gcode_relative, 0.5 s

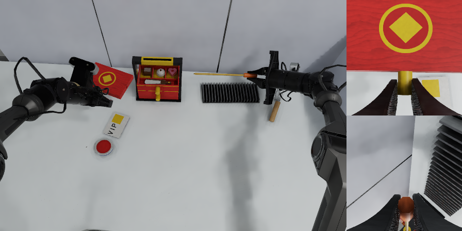R 594 -266 95, 54 65 -54, -70 0 -71, 14. L 478 216 117, 51 -18 -84, -34 -94 0, 14. Camera 11 -37 827, 50 2 -87, 5 -100 0

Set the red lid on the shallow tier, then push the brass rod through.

T1 G91 G1 X0.0 Y0.0 Z0.0 A0.0 B0.0 C0.0 S0.0
T2 G91 G1 X-18.4 Y-64.4 Z20.4 A-0.3 B0.3 C4.2 S0.0
